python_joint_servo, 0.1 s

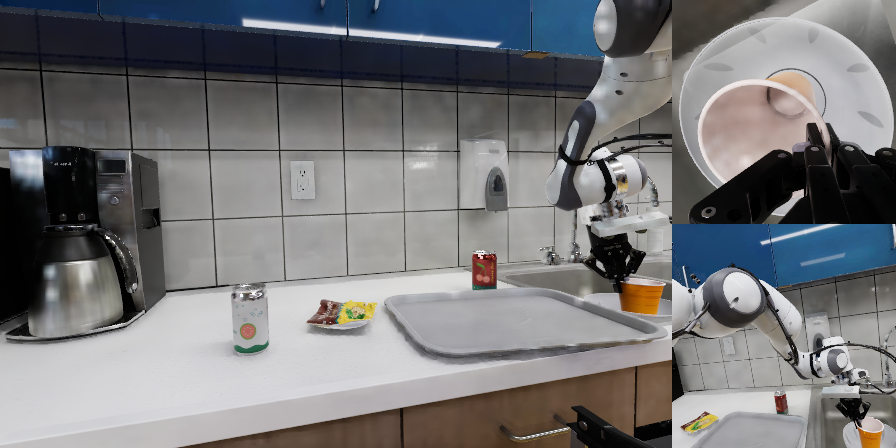R joints -25 45 -11 -91 -5 135 -7, 551 -425 8, -12 -17 -98, 42 89 -20, 7. Camera -71 427 234, 97 -22 -6, -22 -97 -3
arm.servo_j([-0.438, 0.789, -0.195, -1.587, -0.094, 2.360, -0.115])
arm.gripper.move(0.007)

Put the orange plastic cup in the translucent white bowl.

arm.servo_j([-0.460, 0.845, -0.177, -1.525, -0.072, 2.364, -0.132])
arm.gripper.move(0.000)
